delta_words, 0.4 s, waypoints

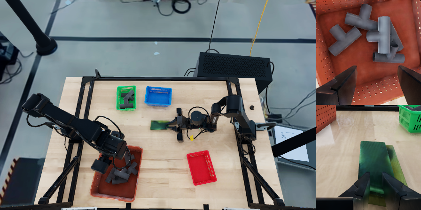R 52 1005 349, -96 28 2, 2 -1 100, 13. L -202 876 151, 12 96 -26, -35 -21 -92, 44. Camera 1031, 0 90 43, 100 0 0

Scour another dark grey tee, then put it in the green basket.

R right 2 down 5 tipright 2 close 1 L right 1 up 1 near 22 tipnear 1 ccw 1 open 1
